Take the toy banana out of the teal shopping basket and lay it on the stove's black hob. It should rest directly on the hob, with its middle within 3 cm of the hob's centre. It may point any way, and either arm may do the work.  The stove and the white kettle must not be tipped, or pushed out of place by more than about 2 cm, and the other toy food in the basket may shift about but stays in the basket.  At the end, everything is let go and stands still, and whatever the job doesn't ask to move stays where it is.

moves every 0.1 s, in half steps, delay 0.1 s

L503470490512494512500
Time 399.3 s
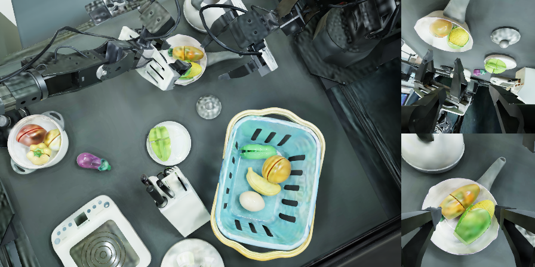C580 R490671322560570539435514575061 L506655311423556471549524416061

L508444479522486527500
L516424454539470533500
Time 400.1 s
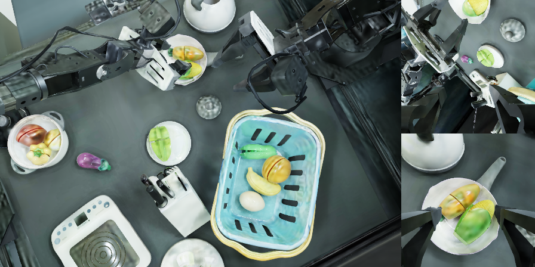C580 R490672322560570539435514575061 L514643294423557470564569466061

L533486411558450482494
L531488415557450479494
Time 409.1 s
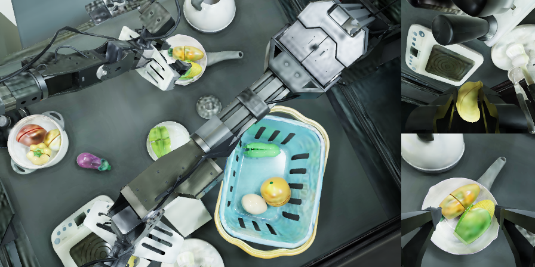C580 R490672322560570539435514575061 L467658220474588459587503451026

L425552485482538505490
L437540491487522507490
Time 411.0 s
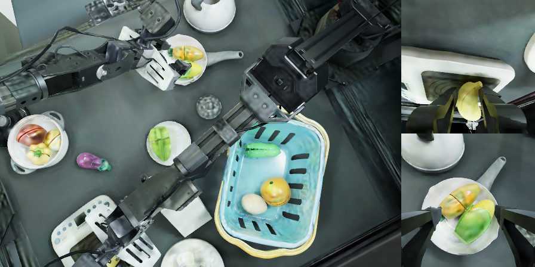C580 R490672322560570539435514575061 L457678216466584457578499437026

L489492508
L490492506
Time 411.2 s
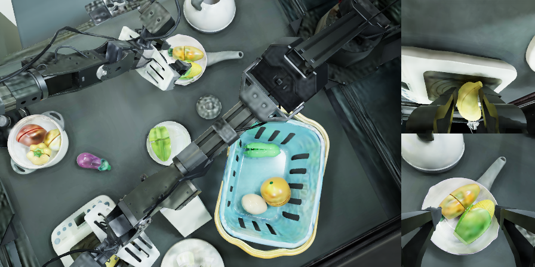C580 R490672322560570539435514575061 L457678217466584457577499436026

L494494504
L503492495
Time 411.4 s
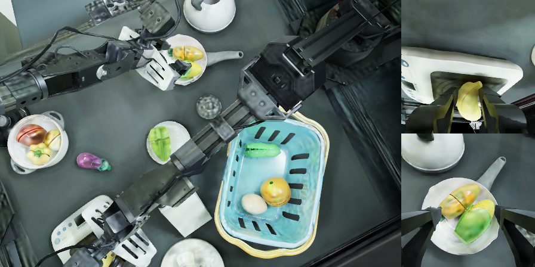C580 R490672322560570539435514575061 L455678218465584458576499436026

L507494490
L507494490
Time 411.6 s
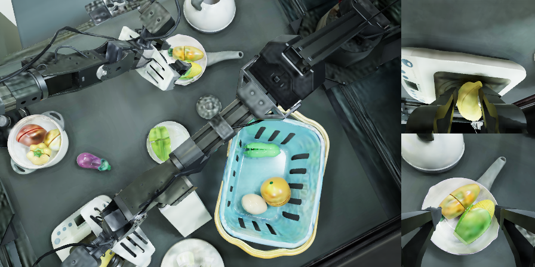C580 R490672322560570539435514575061 L455678218465584458577500436025

L507494490
L507494490
L506496492
L507496490
L505496494
L504496496
L503494495
L502496496
L504496497
L502496496
L504498497
L504498497
L504498497
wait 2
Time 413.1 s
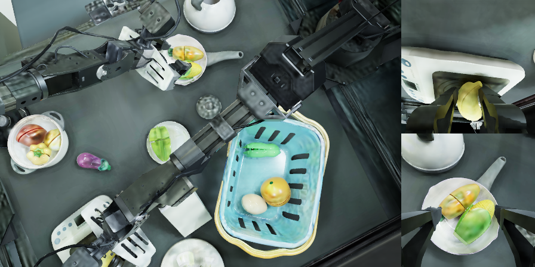C580 R490672322560570539435514575061 L455678218465584458577500436025

hold
L500498500500500500523
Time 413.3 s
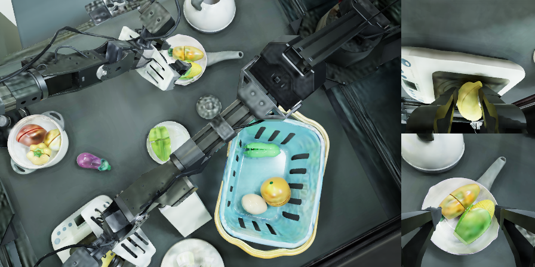C580 R490672322560570539435514575061 L455678218465584458577500436025

L500498500500500500523
L500496500500500500515
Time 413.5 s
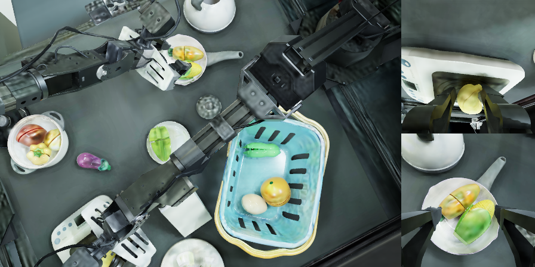C580 R490672322560570539435514575061 L456678218465584458577500436045

hold
L501484507
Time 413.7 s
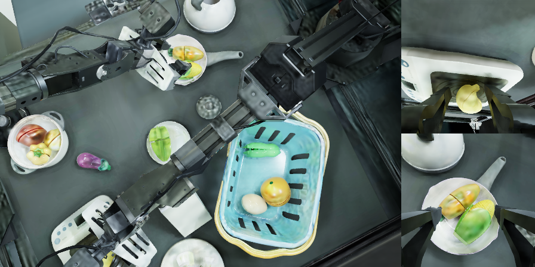C580 R490672322560570539435514575061 L456678218465584458577500436046

L502470510
L509436518
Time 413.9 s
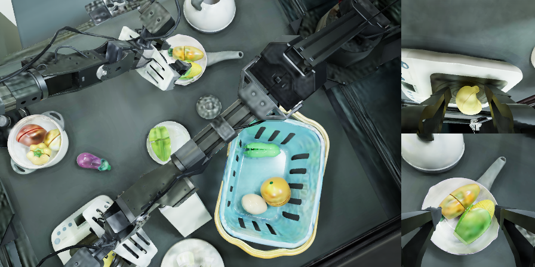C580 R490672322560570539435514575061 L457678218466584458577499436046

L513410522
L517388529
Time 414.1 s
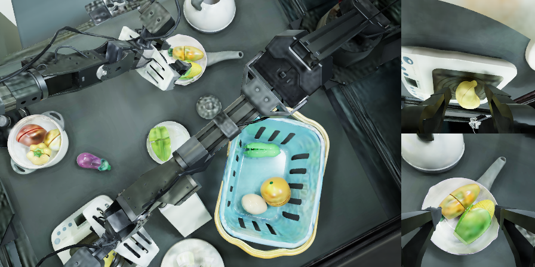C580 R490672322560570539435514575061 L458672219466584458577499436046

L519380534
L515396532
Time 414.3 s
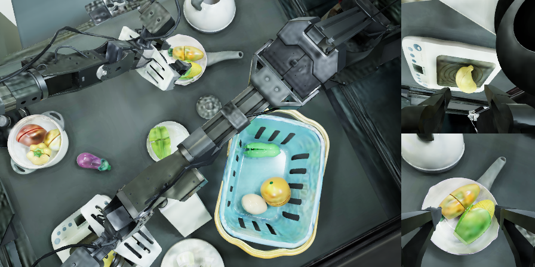C580 R490672322560570539435514575061 L461662221466584458578499437046

L510412529
L504438524
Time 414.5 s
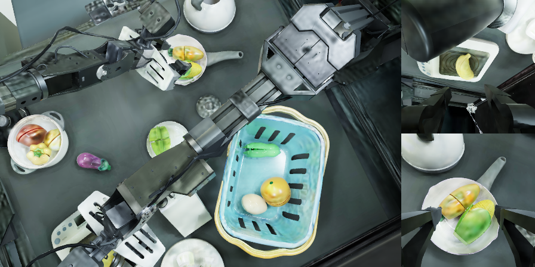C580 R490672322560570539435514575061 L463654222466584457578500437046

L498454521
L493470514
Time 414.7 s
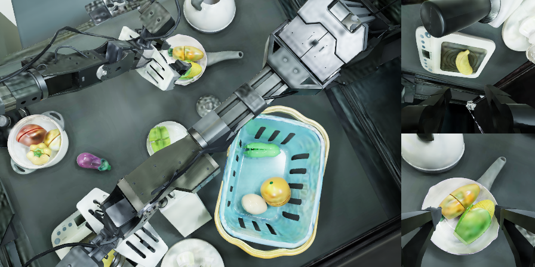C580 R490672322560570539435514575061 L464651223467584458578499438046

L487480513
L487484509
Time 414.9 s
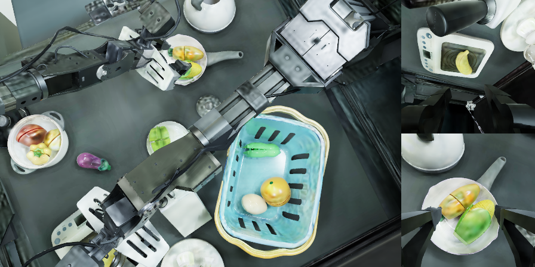C580 R490672322560570539435514575061 L464650224467585458578499438046

L487482509498504504500
L487482509498504504500
L487484509
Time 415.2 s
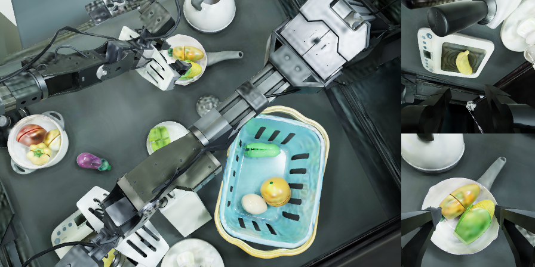C580 R490672322560570539435514575061 L464650224467585458578500437046

L488486510
L493490505
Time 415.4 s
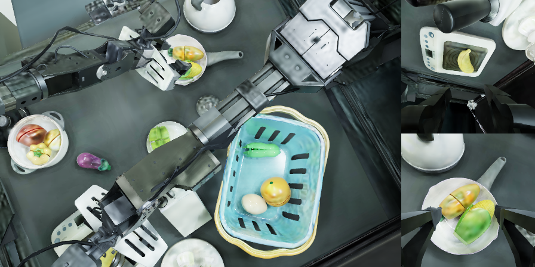C580 R490672322560570539435514575061 L463649225466584458577500437046

L496494503
hold
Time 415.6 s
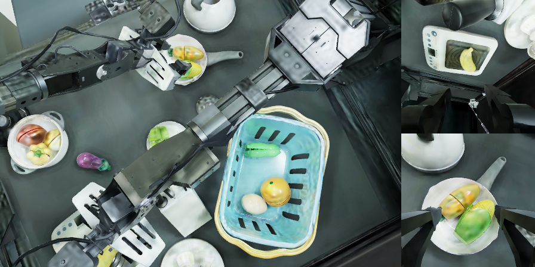C580 R490672322560570539435514575061 L462648225465584458577500436046

hold
hold
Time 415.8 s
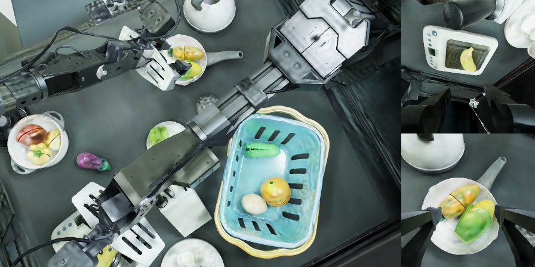C580 R490672322560570539435514575061 L462648225465584458577500436046

hold
hold
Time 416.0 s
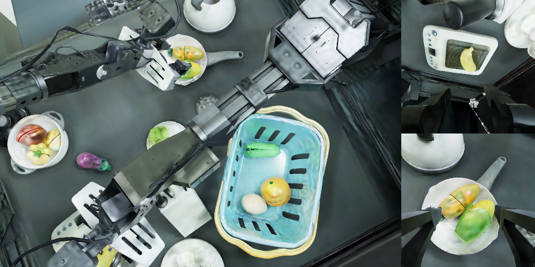C580 R490672322560570539435514575061 L462648225465584458577500436046

hold
hold
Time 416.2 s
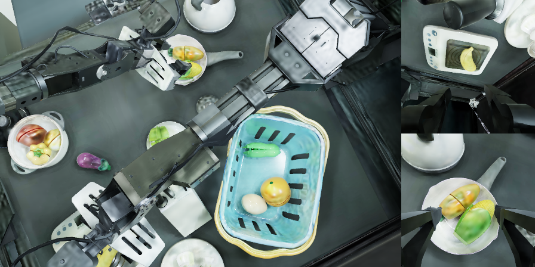C580 R490672322560570539435514575061 L462648225465584458577500436046

hold
hold
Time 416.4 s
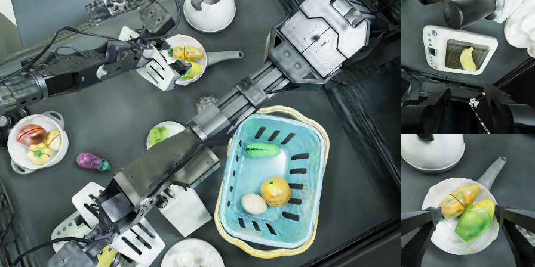C580 R490672322560570539435514575061 L462648225465584458577500436046

hold
hold
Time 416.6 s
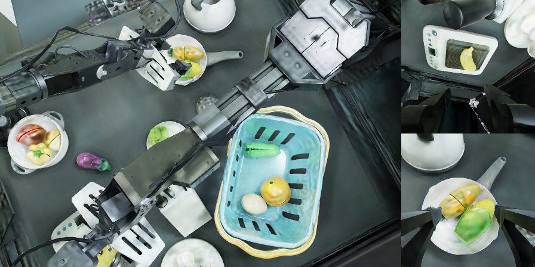C580 R490672322560570539435514575061 L462648225465584458577500436046

hold
hold
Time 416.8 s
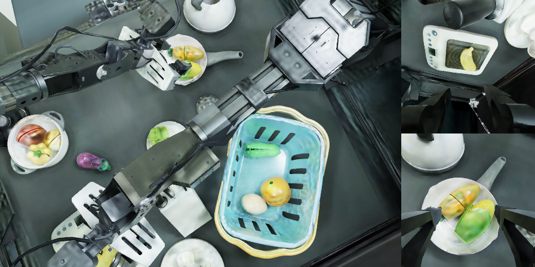C580 R490672322560570539435514575061 L462648225465584458577500436046

done
